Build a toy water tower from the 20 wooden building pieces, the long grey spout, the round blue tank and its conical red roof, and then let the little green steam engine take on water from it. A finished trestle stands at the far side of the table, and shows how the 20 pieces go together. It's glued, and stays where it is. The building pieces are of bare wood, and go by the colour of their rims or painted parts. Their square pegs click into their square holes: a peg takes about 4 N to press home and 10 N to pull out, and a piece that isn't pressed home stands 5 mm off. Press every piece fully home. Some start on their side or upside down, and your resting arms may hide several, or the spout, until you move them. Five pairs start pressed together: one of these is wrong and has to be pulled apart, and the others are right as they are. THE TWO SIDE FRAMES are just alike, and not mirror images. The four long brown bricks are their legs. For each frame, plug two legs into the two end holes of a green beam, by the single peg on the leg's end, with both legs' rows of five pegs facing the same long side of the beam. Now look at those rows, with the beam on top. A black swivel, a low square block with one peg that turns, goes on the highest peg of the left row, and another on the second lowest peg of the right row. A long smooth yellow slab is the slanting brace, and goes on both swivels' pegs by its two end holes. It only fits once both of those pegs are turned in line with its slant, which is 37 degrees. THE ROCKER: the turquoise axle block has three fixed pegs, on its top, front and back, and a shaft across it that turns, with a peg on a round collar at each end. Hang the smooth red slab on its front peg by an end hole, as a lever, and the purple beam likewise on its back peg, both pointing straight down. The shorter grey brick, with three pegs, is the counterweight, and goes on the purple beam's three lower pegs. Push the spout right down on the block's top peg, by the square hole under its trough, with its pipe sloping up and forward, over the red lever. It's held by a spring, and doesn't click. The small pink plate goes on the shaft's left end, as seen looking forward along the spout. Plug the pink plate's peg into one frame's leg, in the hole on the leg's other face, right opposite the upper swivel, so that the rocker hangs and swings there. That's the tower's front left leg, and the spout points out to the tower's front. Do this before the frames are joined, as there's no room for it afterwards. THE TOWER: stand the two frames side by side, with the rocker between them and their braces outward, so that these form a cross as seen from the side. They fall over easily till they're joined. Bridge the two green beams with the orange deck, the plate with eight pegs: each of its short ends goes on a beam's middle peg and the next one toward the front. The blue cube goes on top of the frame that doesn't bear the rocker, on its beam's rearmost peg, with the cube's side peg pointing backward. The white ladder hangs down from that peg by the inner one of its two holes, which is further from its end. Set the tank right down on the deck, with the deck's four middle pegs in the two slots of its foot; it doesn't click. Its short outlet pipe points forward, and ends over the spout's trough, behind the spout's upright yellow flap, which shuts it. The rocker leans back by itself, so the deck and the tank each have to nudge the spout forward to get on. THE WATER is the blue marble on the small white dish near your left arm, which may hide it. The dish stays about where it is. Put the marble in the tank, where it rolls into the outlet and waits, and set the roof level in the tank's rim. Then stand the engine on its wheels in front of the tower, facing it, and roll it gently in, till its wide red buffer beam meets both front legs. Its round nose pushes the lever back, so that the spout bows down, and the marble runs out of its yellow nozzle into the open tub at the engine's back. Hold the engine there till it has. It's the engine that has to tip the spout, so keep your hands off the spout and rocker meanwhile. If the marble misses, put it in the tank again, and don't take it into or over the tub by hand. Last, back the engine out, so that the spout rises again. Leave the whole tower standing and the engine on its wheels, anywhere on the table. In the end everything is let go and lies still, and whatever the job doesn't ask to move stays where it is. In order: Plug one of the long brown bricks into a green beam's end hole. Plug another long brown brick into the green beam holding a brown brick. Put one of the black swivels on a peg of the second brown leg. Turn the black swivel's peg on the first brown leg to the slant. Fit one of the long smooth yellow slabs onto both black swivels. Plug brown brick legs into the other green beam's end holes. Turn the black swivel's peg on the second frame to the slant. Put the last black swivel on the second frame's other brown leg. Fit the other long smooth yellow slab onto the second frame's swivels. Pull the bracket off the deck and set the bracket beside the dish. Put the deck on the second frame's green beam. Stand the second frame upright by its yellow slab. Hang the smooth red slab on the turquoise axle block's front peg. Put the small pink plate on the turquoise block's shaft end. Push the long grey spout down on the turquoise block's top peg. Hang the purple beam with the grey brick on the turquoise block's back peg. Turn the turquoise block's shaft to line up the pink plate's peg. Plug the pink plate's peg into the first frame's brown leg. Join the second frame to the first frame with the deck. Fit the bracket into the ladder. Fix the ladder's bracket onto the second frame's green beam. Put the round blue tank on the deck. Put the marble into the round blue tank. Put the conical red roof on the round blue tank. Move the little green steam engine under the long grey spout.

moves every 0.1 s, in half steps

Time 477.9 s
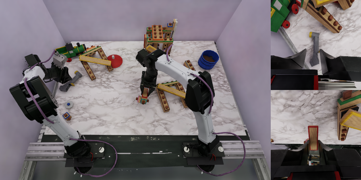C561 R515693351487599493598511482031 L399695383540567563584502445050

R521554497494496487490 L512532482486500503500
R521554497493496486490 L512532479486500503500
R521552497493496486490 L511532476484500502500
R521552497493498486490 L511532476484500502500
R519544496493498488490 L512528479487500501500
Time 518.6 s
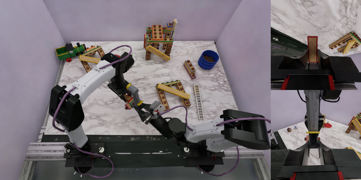C561 R503669324428490569570499572027 L491680337507600494570499571031

R497498508
R497498508
R497498508
R496498507
R497498505
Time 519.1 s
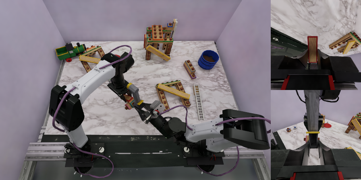C561 R503669325429490570570499571027 L491680337507600494570499571031

R494498501
R494496501
R496496499
R497496501
R497494501
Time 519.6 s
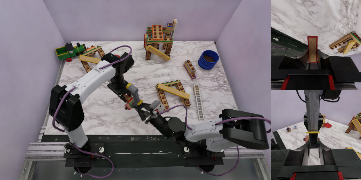C561 R503669325428490569569499572027 L491680337507600494570500571031

R497494501
R497494501
R497496501
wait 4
R498500496499504497490
R496500495499508497490
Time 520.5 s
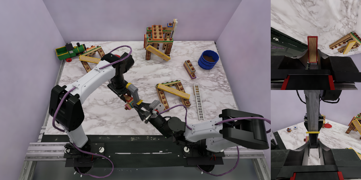C561 R502668325429489569570499572027 L490680337507600494570500571031

R496504499499508497490
R495514504499508494490
R499516504499506494490
R502508504
R504502501
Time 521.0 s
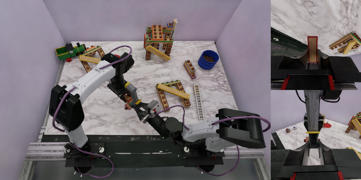C561 R501669326430490571571499570027 L490680337506600494570500571031

R504502501
R504502501
R503502499
R504502501
R503502499
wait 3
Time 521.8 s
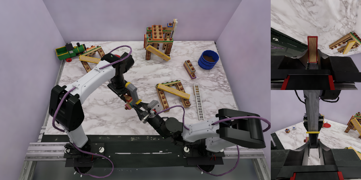C561 R501669326431490572572499569027 L491680337507600494570499571031

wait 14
R503514502500500493490 L508494488496502495490
R504526505498502489490 L516488479492504490490
R504526505498502489490 L513488480491504492490
R505530503499502487490 L512488482493502493490
R508534503498502484490 L507488486493502493490
R508538503498500482490 L507488486494502494490
